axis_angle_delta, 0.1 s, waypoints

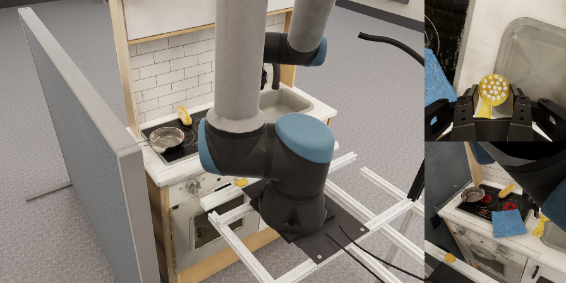R 372 -163 127, 6 -13 -99, 25 -96 14, 38. Camera -386 464 692, 68 -44 -59, -54 -84 0

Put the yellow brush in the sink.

position: 1.2 -3.4 -0.2; rotation: -0.18 0.09 0.98 21.6; gripper: 0.0
